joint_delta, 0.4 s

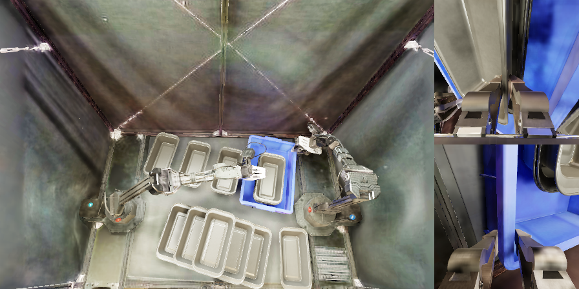R joints -95 -4 41 38 53 -18, 306 -383 82, 14 48 -86, 14 85 50, 18. L joints 12 45 -35 11 43 -77, 169 -190 86, 26 -55 -79, 18 83 -52, 4. Camera -237 15 1239, 44 0 -90, 2 -100 1

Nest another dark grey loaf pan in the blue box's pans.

R500500500500500500482 L506450533503509503538
